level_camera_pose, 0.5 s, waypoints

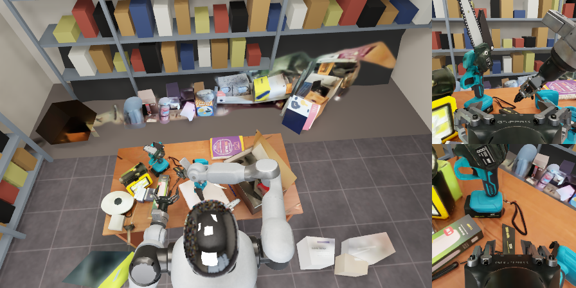R -230 1288 686, -41 78 48, 70 -6 71, 47. L -278 1216 548, 5 25 97, 100 0 -5, 102. Camera 1393, -1 83 56, 100 1 0
R442822422459578548570494571047 L431804387505525597600500495102

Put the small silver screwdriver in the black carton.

R457818410458578545566493574042
